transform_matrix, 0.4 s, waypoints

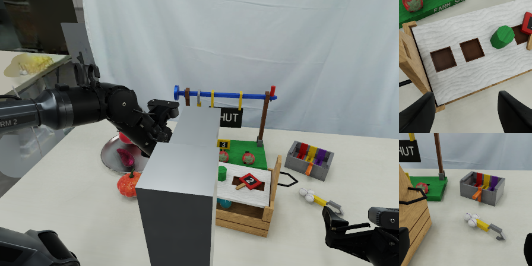R 176 -249 177, 95 15 -27, 13 -99 -7, 100. L 242 119 194, 40 -33 -86, -41 -90 16, 57. Camera -176 -22 566, 81 17 -56, 20 -98 0
right matrix: 0.280 0.134 0.951 0.176 -0.034 -0.988 0.149 -0.249 0.959 -0.074 -0.272 0.177; gripper: 0.100
left matrix: 0.824 -0.406 0.396 0.242 -0.285 -0.900 -0.331 0.119 0.491 0.160 -0.857 0.194; gripper: 0.057

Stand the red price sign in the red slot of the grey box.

left matrix: 0.645 -0.704 0.298 0.292 -0.641 -0.710 -0.291 -0.049 0.416 -0.003 -0.909 0.170; gripper: 0.056
